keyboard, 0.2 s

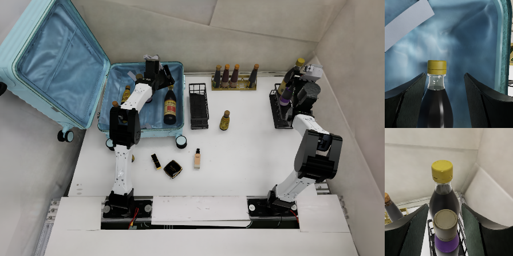R 466 692 670, 25 -10 96, 97 0 -25, 48. L -136 847 776, 24 58 78, 91 -41 2, 55. Camera 953, -1 87 50, 100 1 0

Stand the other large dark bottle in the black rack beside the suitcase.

R> a17 r14 s22 k1 q2
